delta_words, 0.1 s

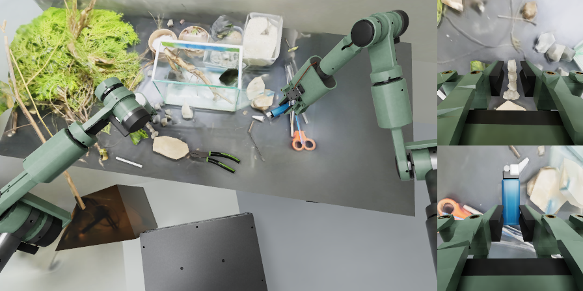R 217 766 283, -23 97 -12, -45 0 89, 21. L -248 797 242, -8 99 10, 78 0 62, 23. Camera 825, 0 98 20, 100 0 0

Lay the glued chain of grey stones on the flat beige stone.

R right 3 up 16 near 13 tipaway 0 close 21 L down 7 tipaway 0 close 3
